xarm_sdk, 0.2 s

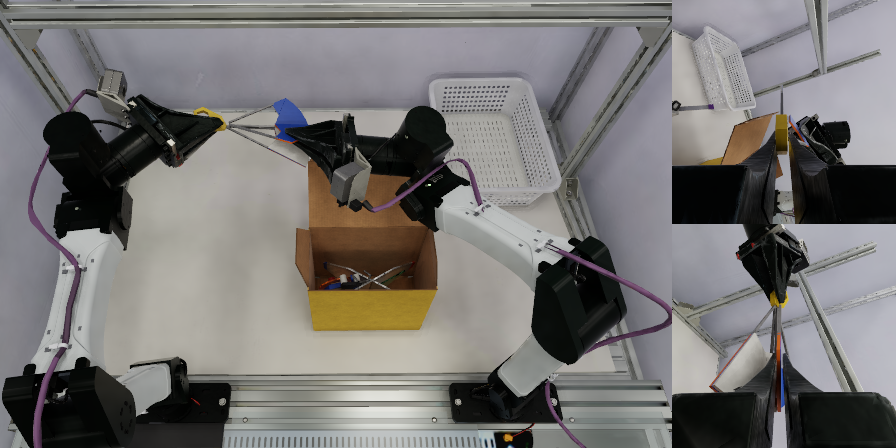R 316 72 407, -3 99 16, 30 -14 94, 3. L 337 196 415, 74 -67 3, -27 -25 93, 8. Camera -167 1 954, 51 1 -86, 0 -100 -1
right.set_servo_cartesian([316.4, 72.4, 406.9, 80.4, -17.1, -175.6])
right.set_gripper_position(32)
left.set_servo_cartesian([337.4, 196.0, 415.1, 88.1, -21.6, 48.4])
left.set_gripper_position(80)

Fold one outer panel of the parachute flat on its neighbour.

right.set_servo_cartesian([316.1, 71.5, 405.9, 80.6, -17.5, -175.7])
right.set_gripper_position(185)
left.set_servo_cartesian([336.2, 195.1, 416.1, 88.1, -21.8, 48.1])
left.set_gripper_position(0)
